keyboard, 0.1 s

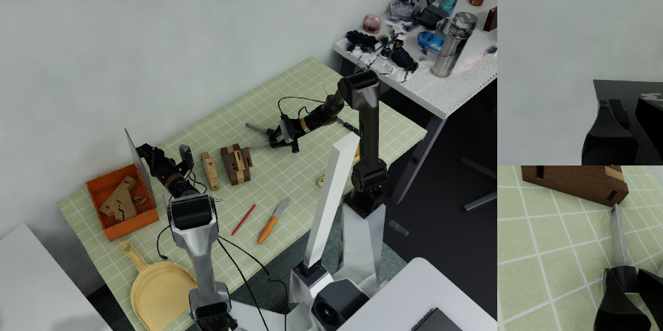R 92 1123 969, -76 65 2, -27 -34 90, 28. L -296 925 758, -65 1 76, 2 100 0, 35. Camera 1147, 0 79 61, 100 0 0

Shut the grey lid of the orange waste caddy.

R> x11 L> a1 x1
